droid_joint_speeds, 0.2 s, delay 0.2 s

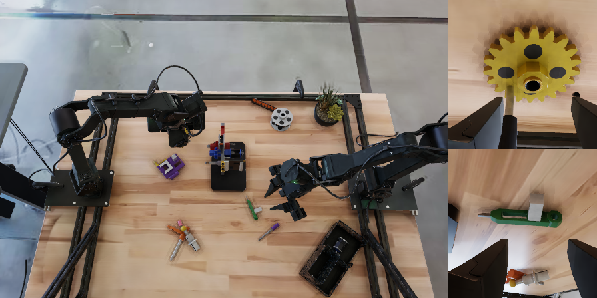R joints 4 81 33 -4 -10 162, -51 -125 68, -21 60 -77, -92 -40 -6, 37. L joints 29 103 67 -44 -20 117, 225 180 66, 38 4 -93, -8 100 1, 41. Camera -300 14 1030, 41 1 -91, 1 -100 0

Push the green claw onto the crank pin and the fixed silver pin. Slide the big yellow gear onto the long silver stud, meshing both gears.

[-0.01, 0.03, -0.06, 0.10, 0.00, 0.07, 0.54, 0.00, 0.00, 0.00, 0.00, 0.00, 0.00, 0.48]
